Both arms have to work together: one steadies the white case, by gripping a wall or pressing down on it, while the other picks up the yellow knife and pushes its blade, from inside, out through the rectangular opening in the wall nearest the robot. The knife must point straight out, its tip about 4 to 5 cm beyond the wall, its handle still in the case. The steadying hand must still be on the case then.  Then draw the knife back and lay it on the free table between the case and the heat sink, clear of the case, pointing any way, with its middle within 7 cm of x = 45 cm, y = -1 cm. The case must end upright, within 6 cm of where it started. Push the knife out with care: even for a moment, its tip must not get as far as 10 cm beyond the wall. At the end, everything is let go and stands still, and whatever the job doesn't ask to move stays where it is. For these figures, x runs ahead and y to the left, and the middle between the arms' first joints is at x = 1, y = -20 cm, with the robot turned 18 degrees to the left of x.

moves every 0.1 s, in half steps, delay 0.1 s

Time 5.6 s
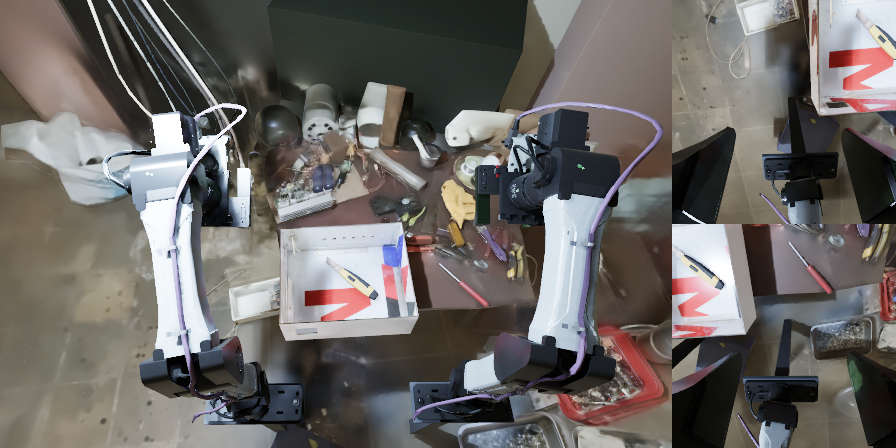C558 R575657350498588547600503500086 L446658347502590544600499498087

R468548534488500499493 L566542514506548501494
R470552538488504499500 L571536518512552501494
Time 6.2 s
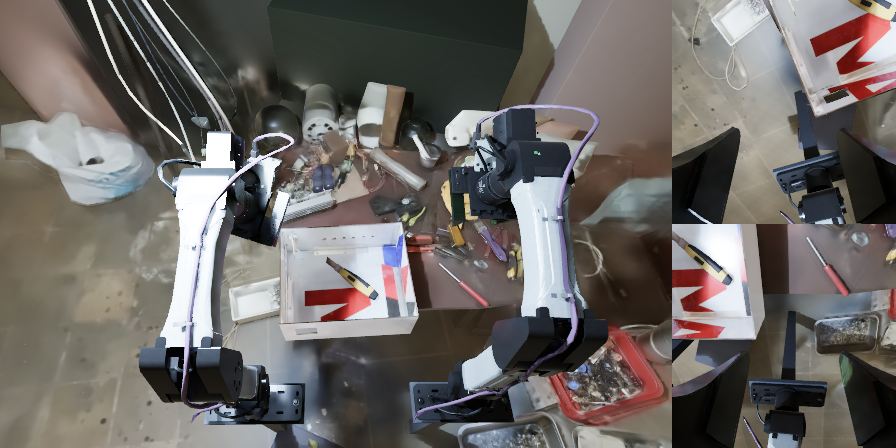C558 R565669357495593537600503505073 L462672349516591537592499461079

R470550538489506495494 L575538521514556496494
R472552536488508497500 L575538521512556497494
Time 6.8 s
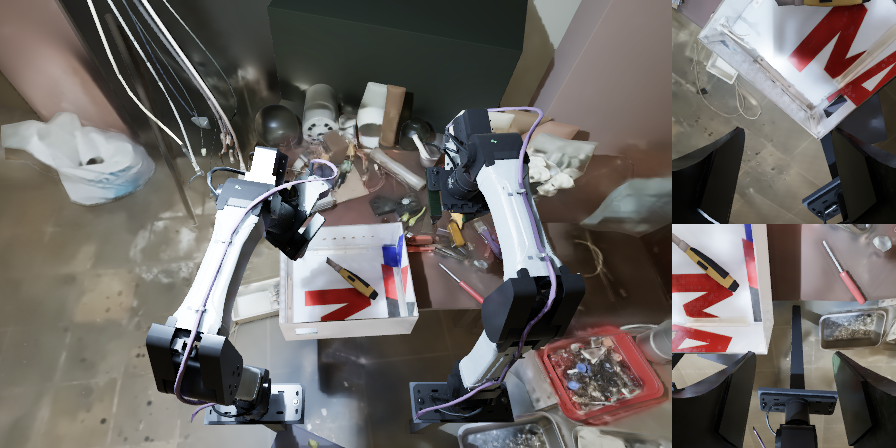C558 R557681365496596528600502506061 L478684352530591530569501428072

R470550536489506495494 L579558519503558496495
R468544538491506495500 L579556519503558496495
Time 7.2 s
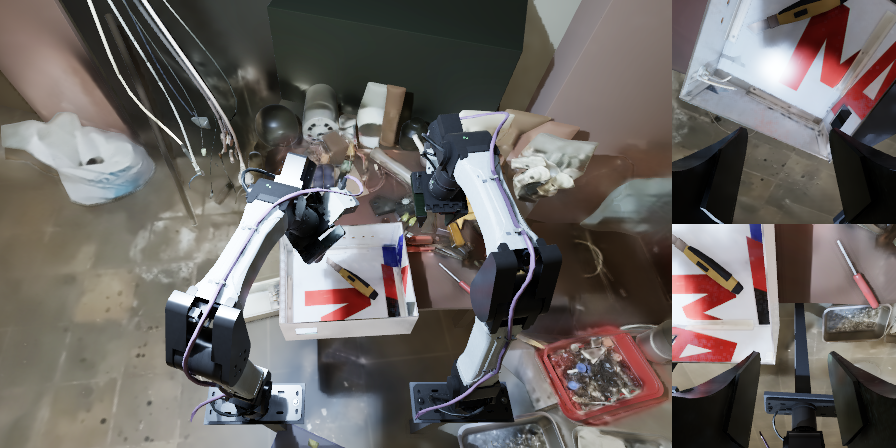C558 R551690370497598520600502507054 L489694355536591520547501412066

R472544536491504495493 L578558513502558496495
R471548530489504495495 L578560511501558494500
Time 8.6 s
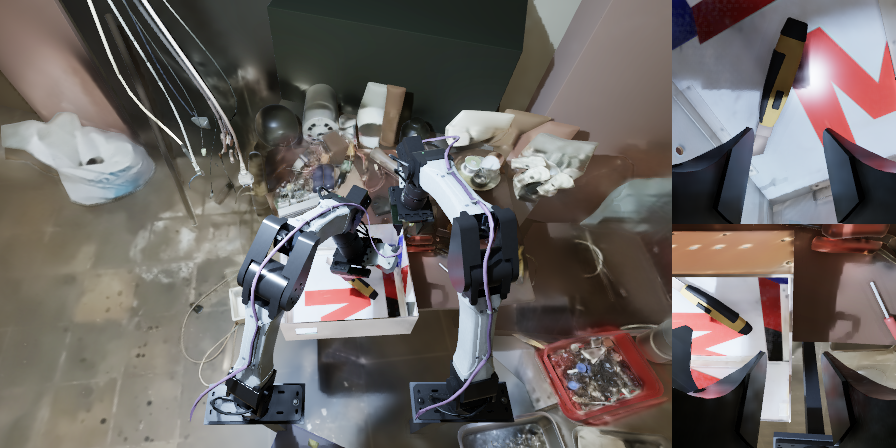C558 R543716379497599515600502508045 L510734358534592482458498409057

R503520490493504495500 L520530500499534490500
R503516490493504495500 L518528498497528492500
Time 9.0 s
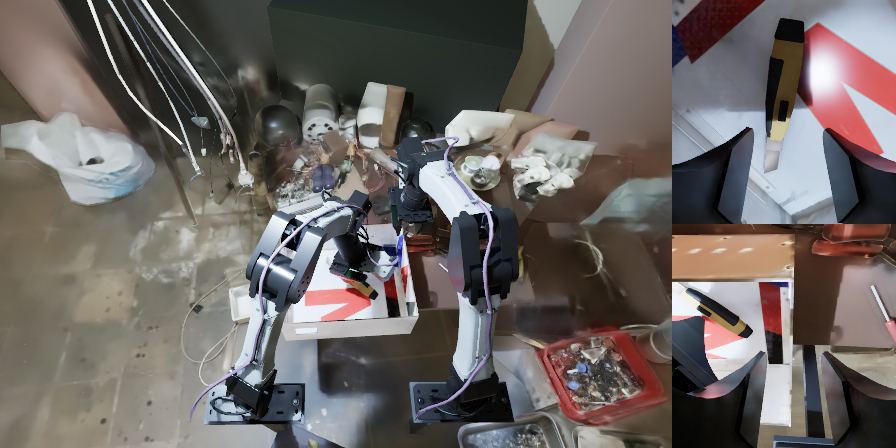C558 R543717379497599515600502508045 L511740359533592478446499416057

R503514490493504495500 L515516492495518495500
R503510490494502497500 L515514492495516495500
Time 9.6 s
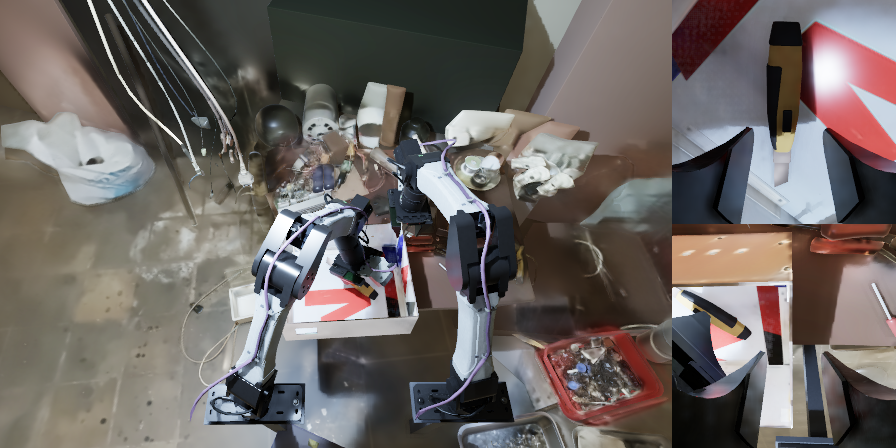C558 R543719379499599513600500506045 L511744360531592476438500421057

R501500494 L509504489494508497500
R501500494 L509502489494506497500
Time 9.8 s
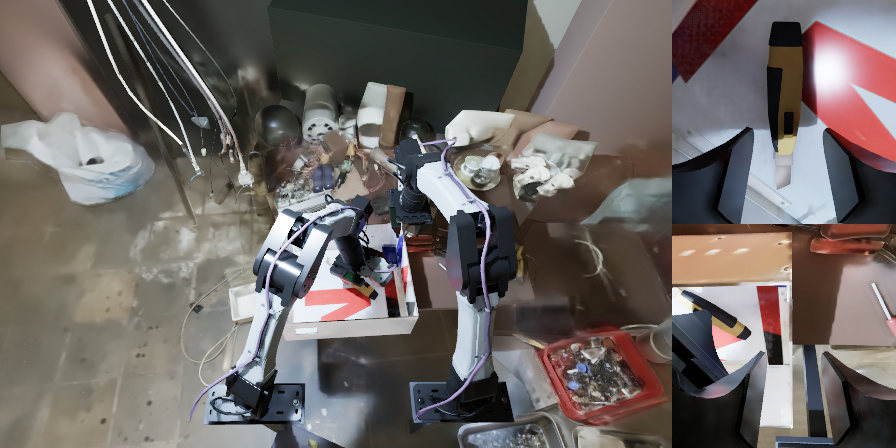C558 R543719379499599513600500506045 L512744360531592475438500422057

R502500496 L509502489494504497500
R502498496 L507502489492504497500
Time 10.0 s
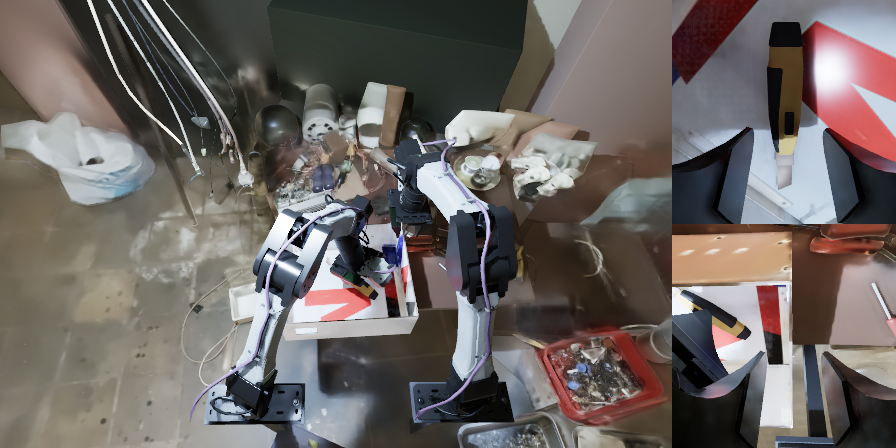C558 R543719379499599513600500506045 L512744360531592475437501422057

R502498496 L507502489492504497500
L505500487492502499500
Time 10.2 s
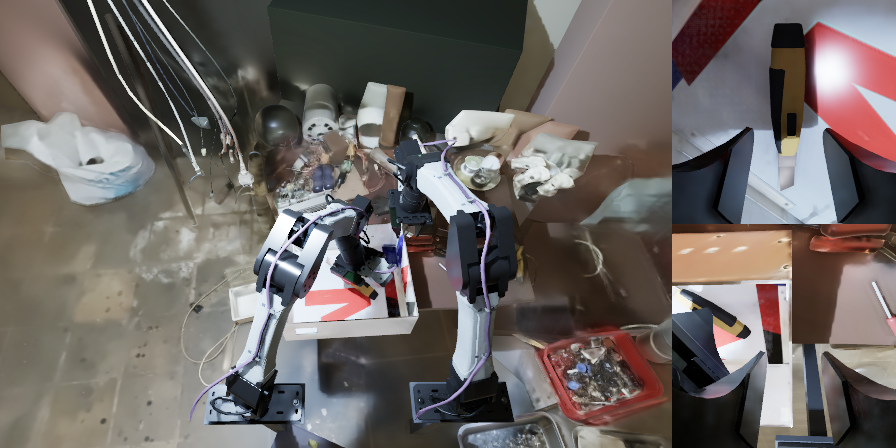C558 R543719378499599513600500506045 L513744360532591475436502423057

L500498484492500501500
L496498484494500501500
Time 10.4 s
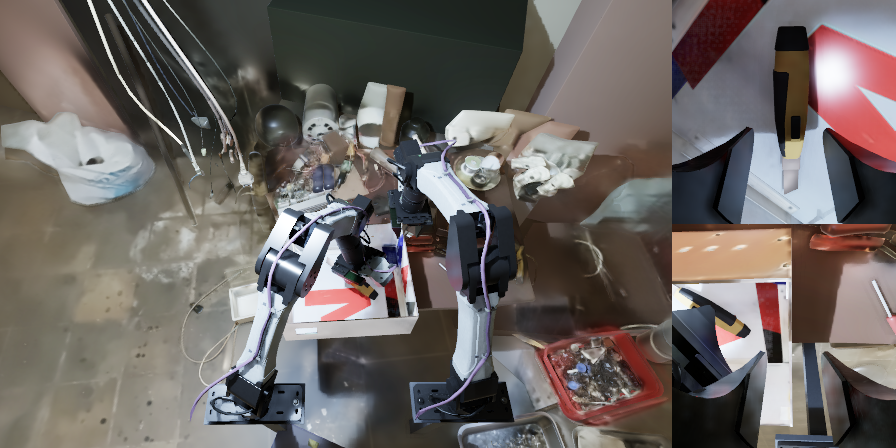C558 R543719378499599512600500506045 L513744360532591474436501423057

L497498490
L495498495
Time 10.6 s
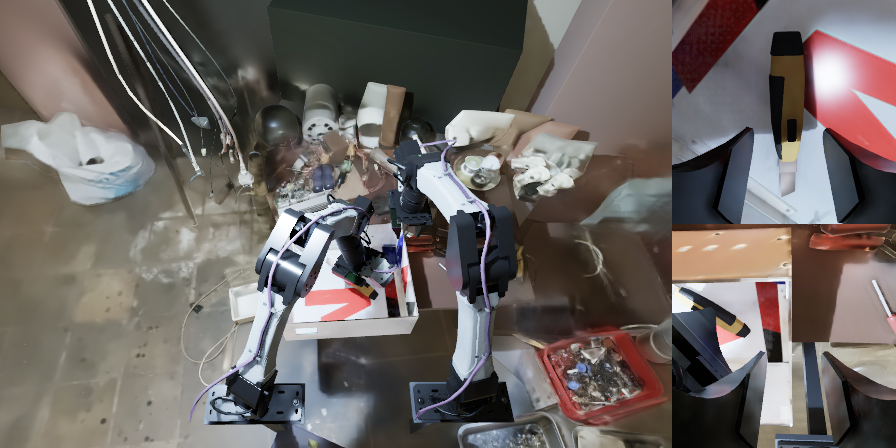C558 R543719378499599512600500506045 L513744359532591473436500423057

L496500497
hold
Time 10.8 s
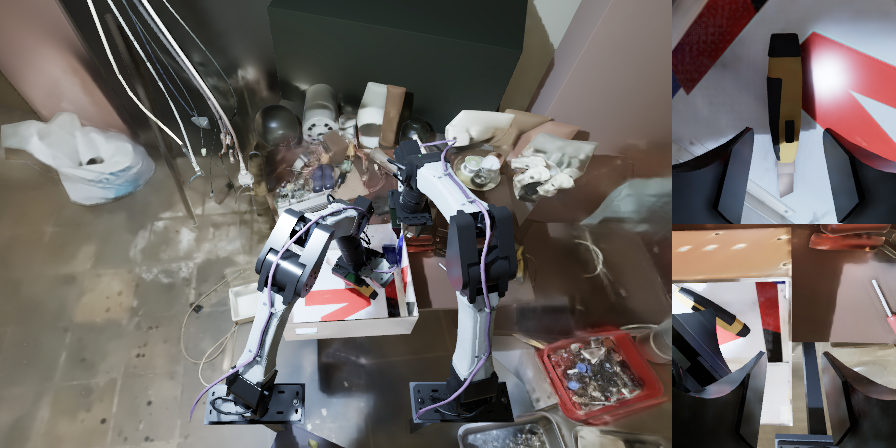C558 R543719378499599512600500506045 L513744358532590472436499423057

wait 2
R500514500 L500516498
R500528500 L502532498
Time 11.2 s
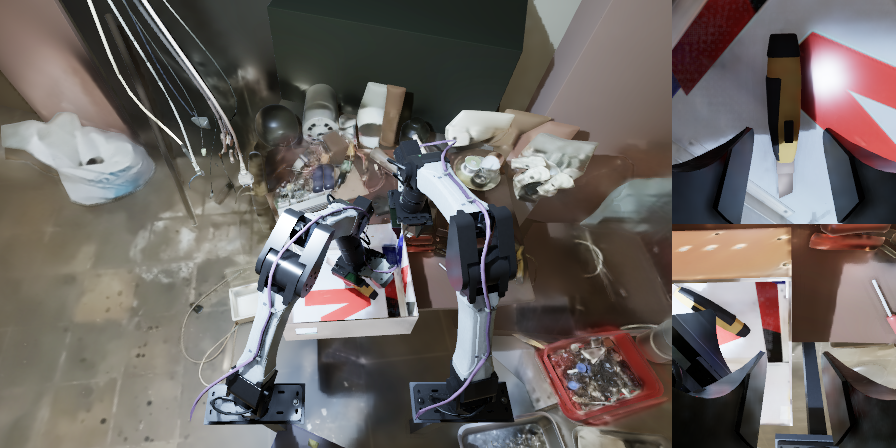C558 R543719378499599512600500506045 L513744358532590472436499423057

R500546500502500500494 L502544498
R497554510506500501494 L504556500
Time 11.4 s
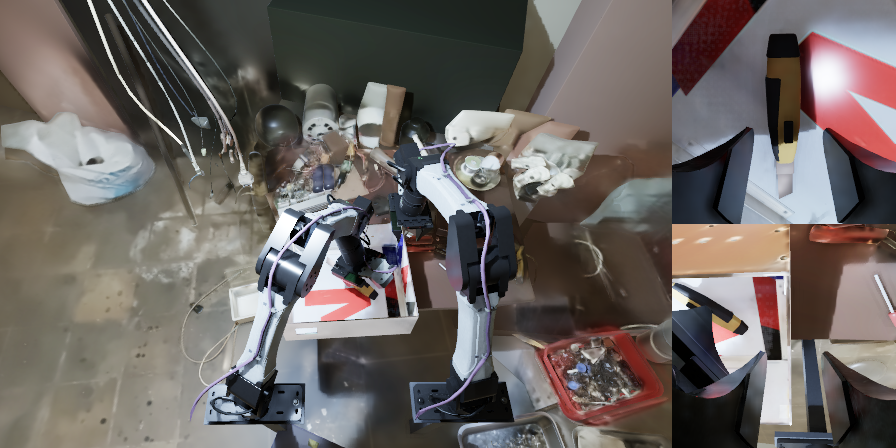C558 R544722375500600508600499506043 L513746358532590472436499423057

R494554521508500503490 L504554500
R493550527510500503493 L506546503
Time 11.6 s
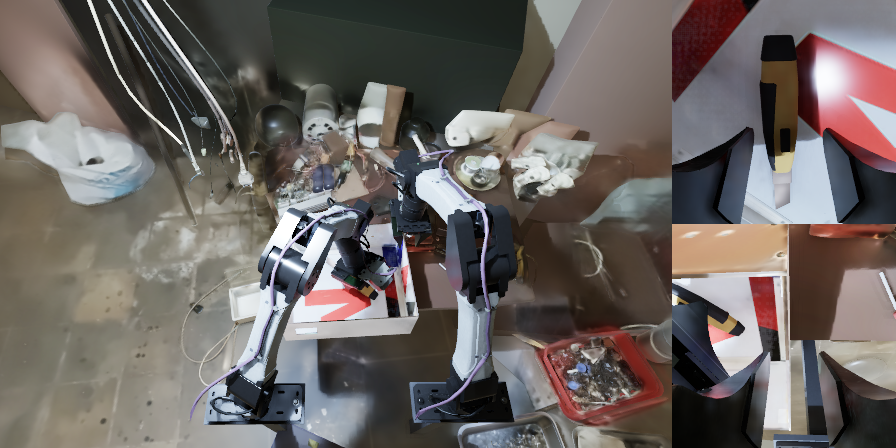C558 R544726374500600508600499506037 L512750357531590470436497423057

R493538529510500503494 L507534505504500500495
R493528525510500503500 L507526507504500498495
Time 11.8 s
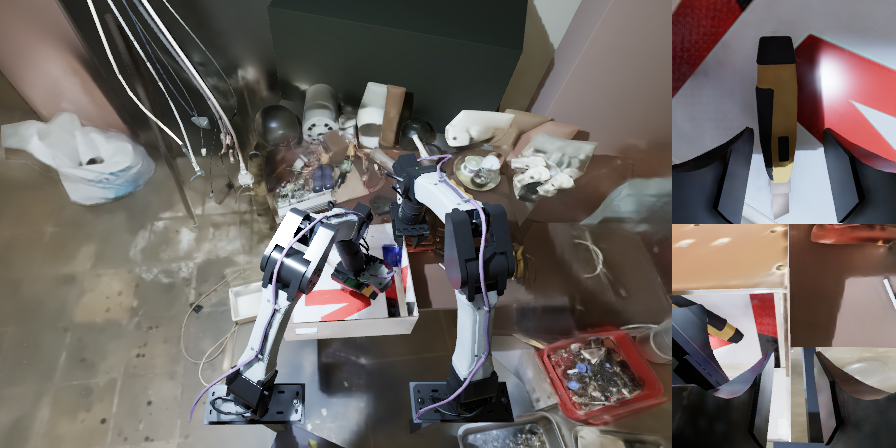C558 R544729374500600508600499506032 L512751357531590470436497423055

R495518525510500503484 L507522505504498500487
R494512521508500503485 L507516507506498497490
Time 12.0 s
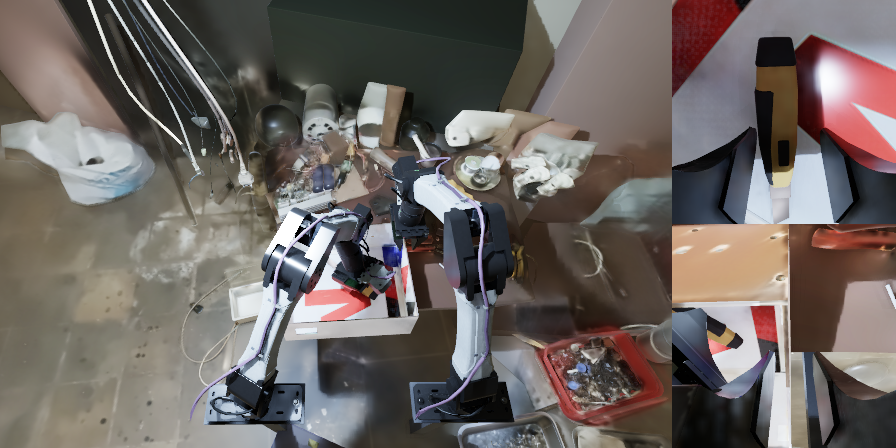C558 R544730375500600509600500506025 L512752357531590470436497423048

R494510521508500501491 L507514507506498497494
R494508519506500501500 L504514503
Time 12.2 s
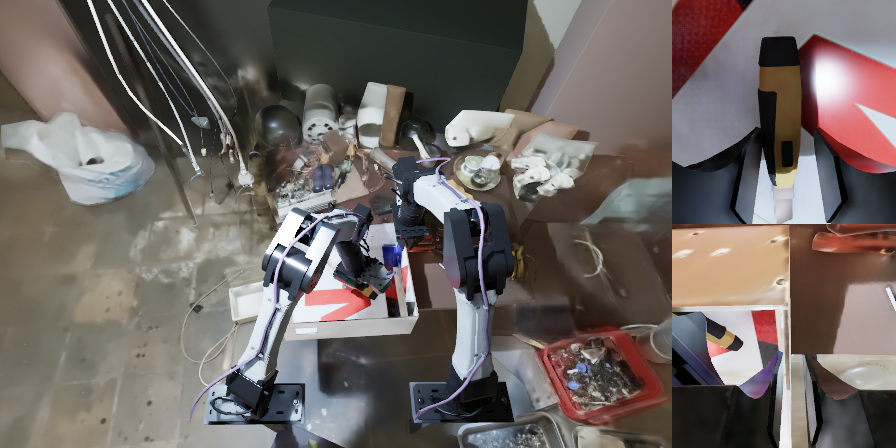C558 R544730375500600510600500506016 L513753358532590471436498423042

R496508517506500501500 L504512502
R496508517506502501500 L504510502
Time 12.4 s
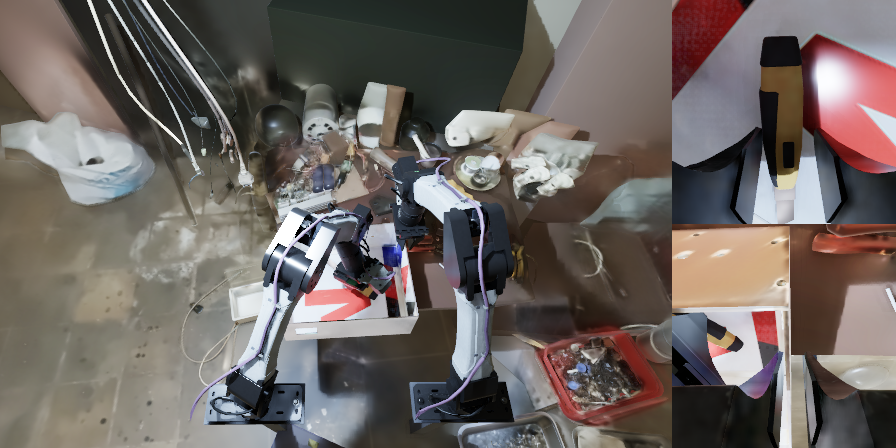C558 R544731375500600510600500506016 L513753358532590472436499423042

R496506515506500501484 L504506502502500500460
R497504510504500502484 L502506502500500500460
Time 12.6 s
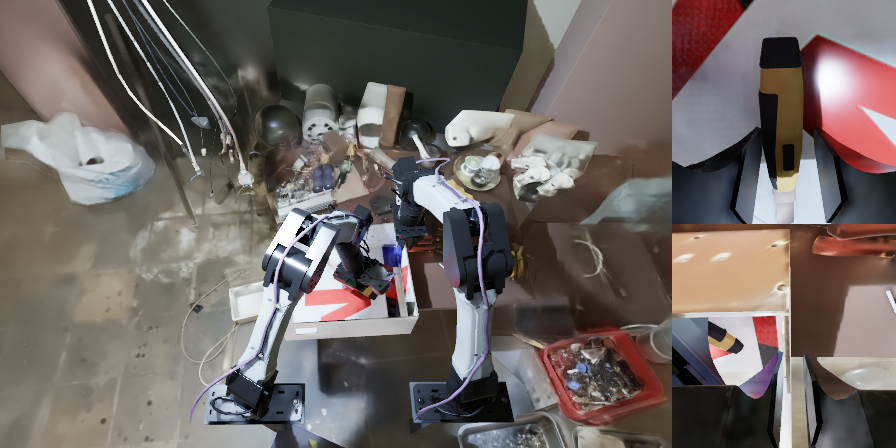C558 R543731376499599511600500506006 L513753358532590472436500423030

R501502506502500500495 L500506500500500502470
R501502506 L498504498498500502470
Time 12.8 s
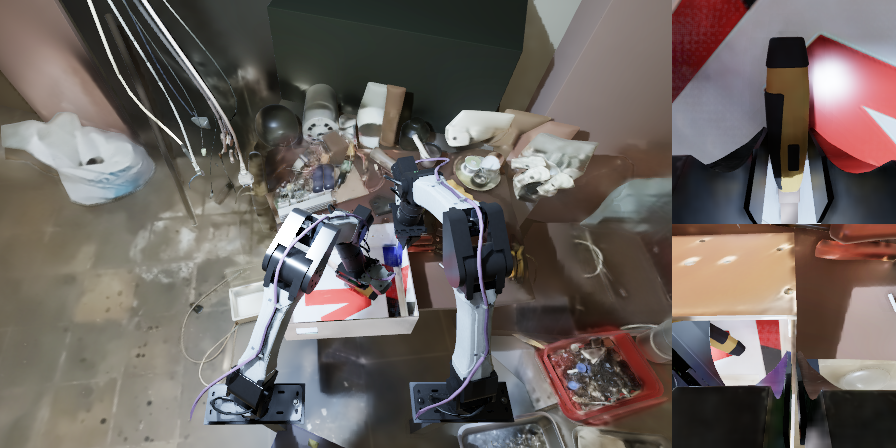C558 R543731376499599511600500507003 L513753358533590473436500423030

R501502506 L498504498498500502470
R501502506 L498504498
R501502506 L498490498
R501502506 L496476498
R501502506 L494468499498484502490
R501502506 L490460497498468502490
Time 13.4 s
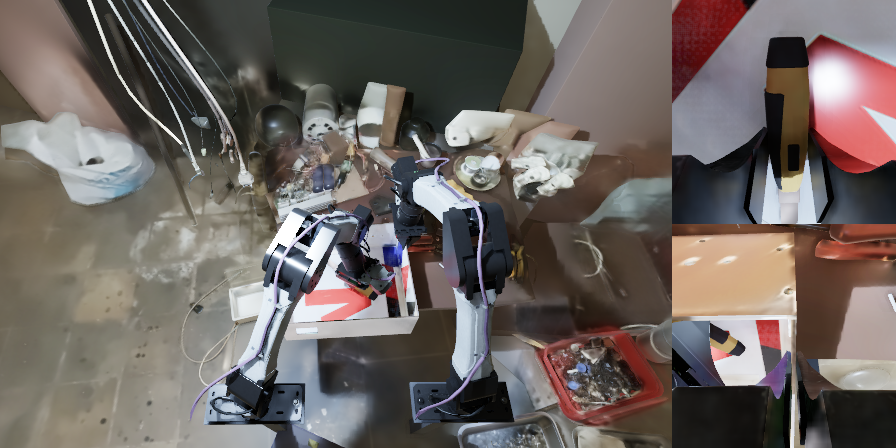C558 R543731376499599511600500507003 L513753358533590473436500423030

R501502506 L484454498500454500490
R499502506 L480448498502446500490
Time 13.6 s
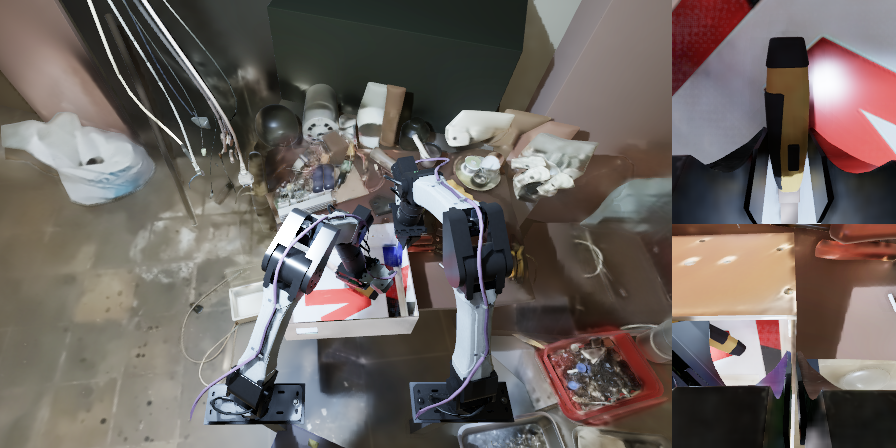C558 R543731376499599511600500507003 L512753356534590474444497417030

R501502506 L483444508504442498490
R501502506 L487438526510440497490
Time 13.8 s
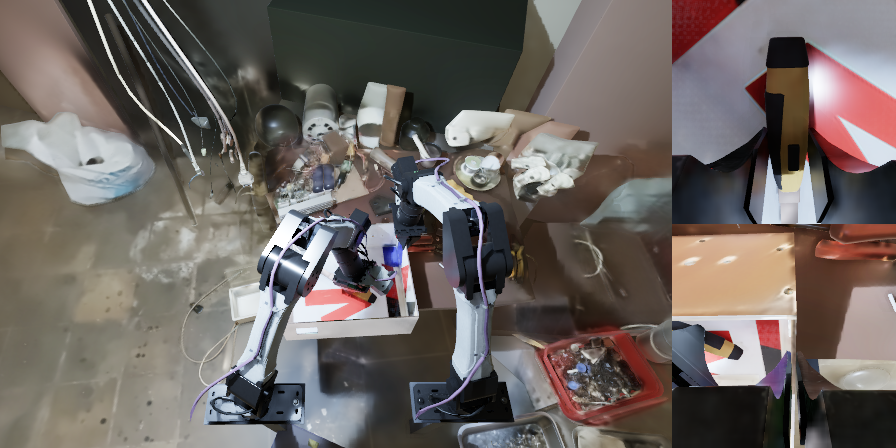C558 R543731376499599511600500507003 L510753353534591475454493411030

R501502506 L488436536513438494490
R498502504 L487434540515438494490
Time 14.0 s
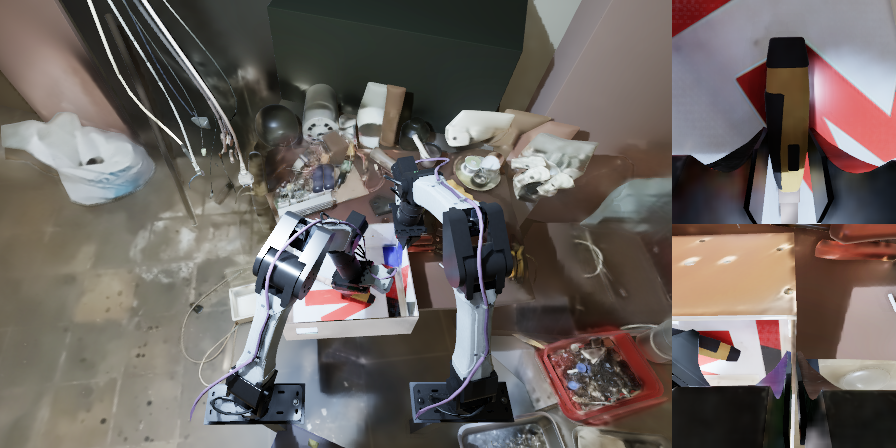C558 R543731376499599511600500507003 L509752352537591479468492406030

R498502504 L485436542515438494490
R501502506 L483440544518438496490
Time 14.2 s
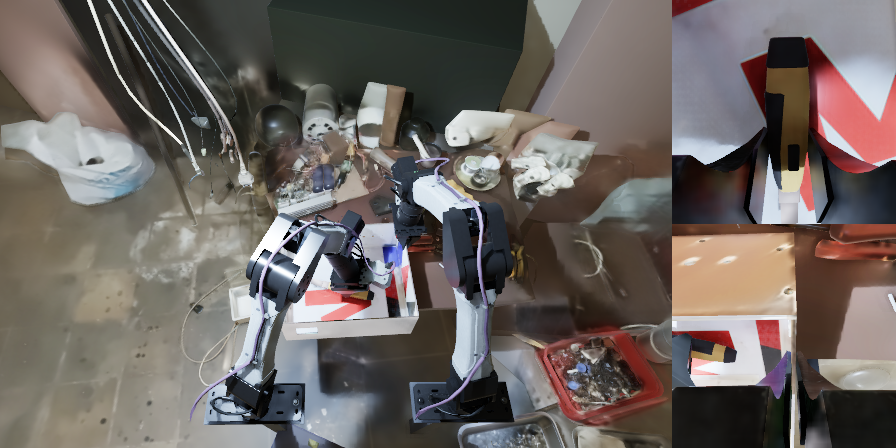C558 R543731376499599511600500507003 L508750352539591484481491402030

R501502506 L481442543518438498490
R501502506 L479444543518438498490
